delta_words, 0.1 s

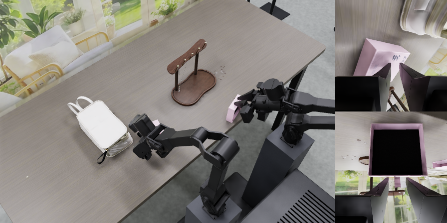R 287 1093 896, -74 49 46, -54 -1 -84, 28. L -79 1141 771, -24 71 66, -69 -61 40, 13. Camera 1192, 0 79 61, 100 0 0

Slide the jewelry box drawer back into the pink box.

R right 1 up 2 tipaway 0 open 1 L down 2 near 1 tipaway 0 open 1
